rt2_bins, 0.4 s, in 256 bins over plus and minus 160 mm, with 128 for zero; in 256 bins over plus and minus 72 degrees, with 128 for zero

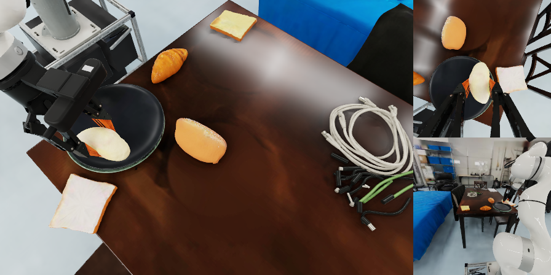R 728 -242 72, 38 15 -91, 38 -92 1, 56. Camera 1087 -282 633, -31 33 -89, 74 68 0

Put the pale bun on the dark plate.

0 115 128 108 128 128 132 216
